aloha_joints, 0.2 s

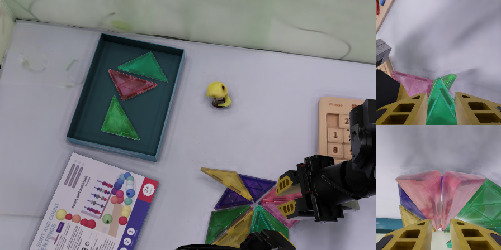R joints -2 95 52 -56 -35 73, 231 -140 53, -12 58 -81, -98 -21 -1, 16. L joints -73 91 43 -2 -10 57, 140 -132 64, 36 -56 -75, -68 40 -62, 24. Camera 56 -2 817, 35 4 -94, 11 -99 0
[-1.277, 1.585, 0.757, -0.037, -0.181, 0.995, 0.26, -0.027, 1.662, 0.908, -0.984, -0.615, 1.276, 0.17]

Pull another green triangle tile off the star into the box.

[-1.275, 1.500, 0.736, -0.095, -0.182, 0.997, 0.14, -0.027, 1.662, 0.908, -0.984, -0.615, 1.276, 0.18]
